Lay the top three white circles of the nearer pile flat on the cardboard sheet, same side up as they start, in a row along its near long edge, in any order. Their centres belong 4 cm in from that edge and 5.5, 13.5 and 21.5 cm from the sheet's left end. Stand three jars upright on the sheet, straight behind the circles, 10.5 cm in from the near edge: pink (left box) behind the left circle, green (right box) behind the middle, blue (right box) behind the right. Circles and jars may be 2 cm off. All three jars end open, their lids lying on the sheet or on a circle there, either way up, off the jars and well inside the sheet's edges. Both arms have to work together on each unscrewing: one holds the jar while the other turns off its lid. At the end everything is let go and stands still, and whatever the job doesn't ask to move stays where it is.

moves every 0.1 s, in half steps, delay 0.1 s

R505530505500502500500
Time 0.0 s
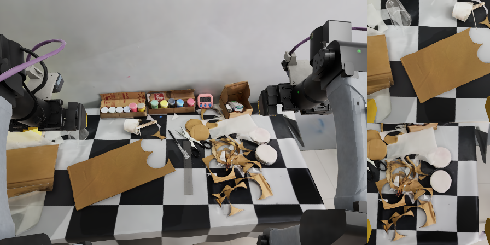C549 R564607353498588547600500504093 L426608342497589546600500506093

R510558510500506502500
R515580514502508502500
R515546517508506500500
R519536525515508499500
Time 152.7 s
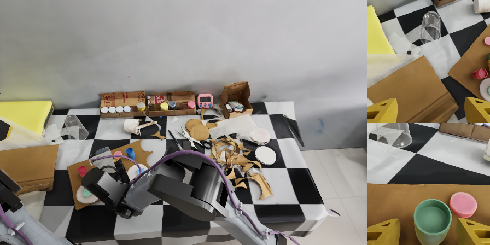C549 R436673353459539583589498545044 L381621350523580556593498464055

R537402463
R539394482
R561408503497506495500
R581426515493506494500
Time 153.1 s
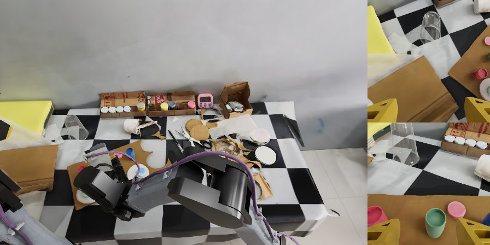C549 R438658347458537583589500546044 L381621350523580556593498464055

R592446520491504492500
R605474525488504489505
R606490523484500488505
R599496513484498488500
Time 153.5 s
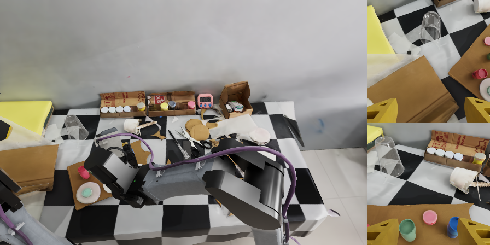C549 R450647351461540583591500542047 L381621350523580556593498464055

R596494510484496490500
R594492510485494493500
R592492508485494493500
R594494508486494491505
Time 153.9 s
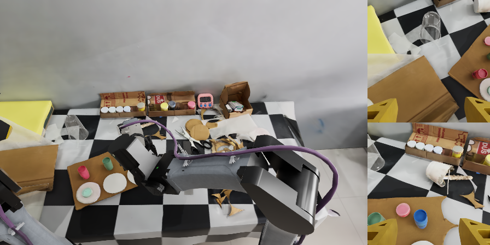C549 R464645355464546581591500541048 L381621350523580556593498464055

R594494508486492491505
R593496506486492491500
R593498506484492488500
R591500503484490488500
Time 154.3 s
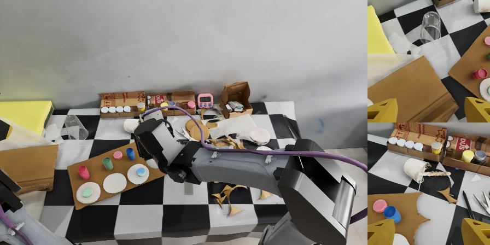C549 R478641359465551578592501540053 L381621350523580556593498464055

R588502501484490488500
R590506499484490488505
R589504497484488490505
R581506495484488490500
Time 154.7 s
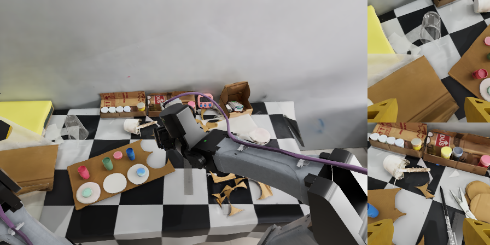C549 R492638363468557575592501539056 L381621350523580556593498464055

R558510488488488491500
R544510485487488493500
R538508486489488494500
R541500490493490496500
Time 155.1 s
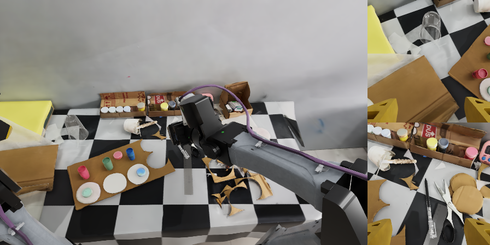C549 R501639365469563571592501540057 L381621350523580556593498464055

R535492491497492497500
R524486491498490500500
R521486490498490500500
R520484494500492502500
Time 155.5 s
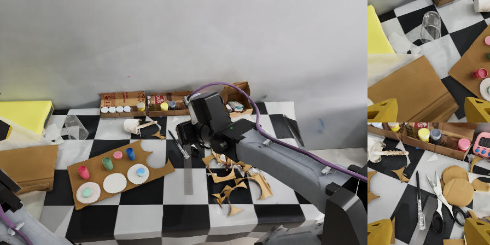C549 R507640365470567568592500540057 L381621350523580556593498464055

R518480494502492502500
R515474495502492502500
R513474497503494503500
R507474495503494503500
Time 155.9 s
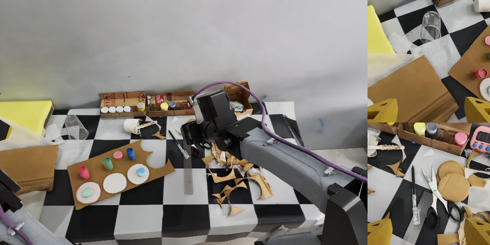C549 R510641365470569566591500541057 L381621350523580556593498464055

R501472494505494505500
R499472496505494505500
R499470496507494506500
R500470498507496504500
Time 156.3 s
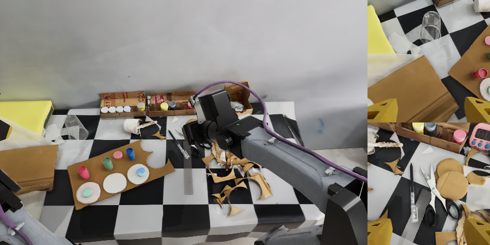C549 R511641365471570565591500541057 L381621350523580556593498464055

R498470498507496504500
R498474498507496504500
R498484500503498503500
R500496500
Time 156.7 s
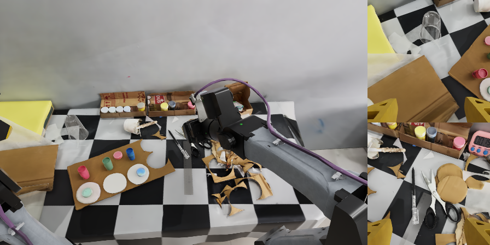C549 R511637365468567567591500542057 L381621350523580556593498464055

hold
hold
hold
hold
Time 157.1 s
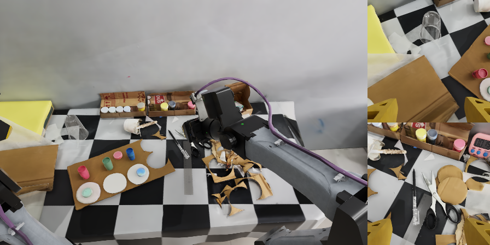C549 R511637365468567567590501543057 L381621350523580556593498464055

hold
hold
hold
hold
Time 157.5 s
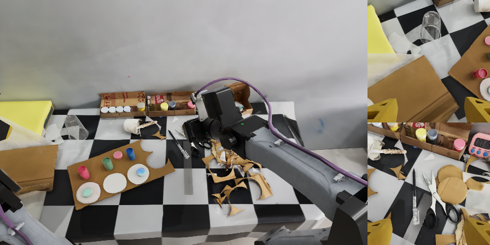C549 R511637365468567567590501543057 L381621350523580556593498464055

hold
hold
hold
hold
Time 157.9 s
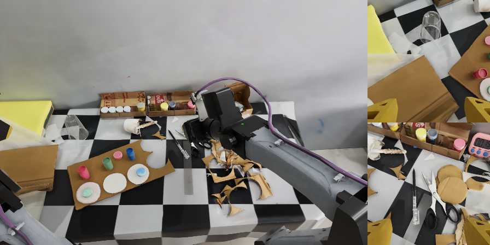C549 R511637365468567567590501543057 L381621350523580556593498464055

hold
hold
hold
hold
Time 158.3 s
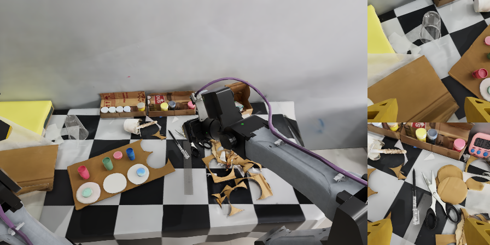C549 R511637365468567567590501543057 L381621350523580556593498464055

done
